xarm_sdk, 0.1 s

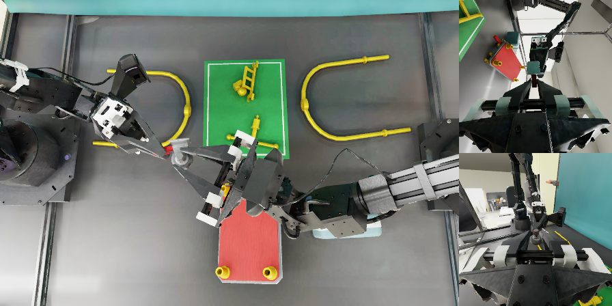R -31 100 197, 39 92 5, 92 -39 -2, 21. L -12 143 178, -49 -87 0, 1 -1 100, 11. Camera -134 3 680, 23 5 -97, 2 -100 -4
right.set_servo_cartesian([-30.8, 99.9, 196.9, -23.4, -86.8, -89.8])
right.set_gripper_position(284)
left.set_servo_cartesian([-12.1, 142.8, 177.6, 89.9, 0.8, -29.6])
left.set_gripper_position(150)

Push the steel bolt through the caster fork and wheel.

right.set_servo_cartesian([-30.8, 95.9, 213.6, -17.4, -86.6, -95.9])
right.set_gripper_position(294)
left.set_gripper_position(0)
